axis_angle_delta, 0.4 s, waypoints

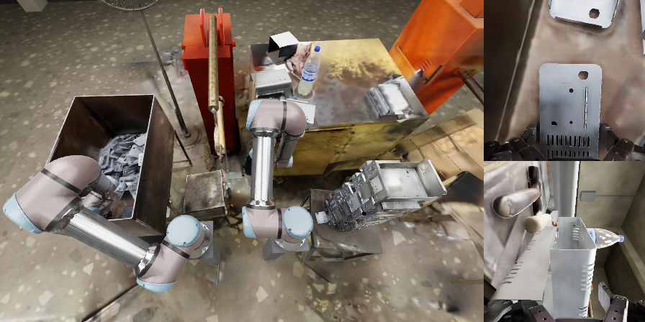R 605 -312 76, 72 -69 0, 1 0 100, 75. L 173 780 -205, -12 -3 -99, 31 -95 0, 88. Camera -181 8 1013, 50 -3 -87, -7 -100 0

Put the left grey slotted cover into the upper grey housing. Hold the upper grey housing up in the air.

right position: 0.1 -0.1 -0.1; rotation: 0.17 0.82 0.54 0.1; gripper: 3.4
left position: -0.1 0.0 -0.1; rotation: 0.89 0.03 0.46 0.1; gripper: 4.8
